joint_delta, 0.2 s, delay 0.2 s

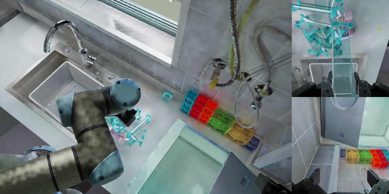R joints 44 -126 109 -96 -71 -42, 377 -285 628, 48 -3 -87, 1 100 -3, 88. L joints 59 -111 122 -87 -68 -121, 351 274 427, 0 44 -90, -100 3 1, 38. Camera 166 -47 1156, 39 27 -88, 56 -83 0

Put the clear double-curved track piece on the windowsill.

L560558448444486570462
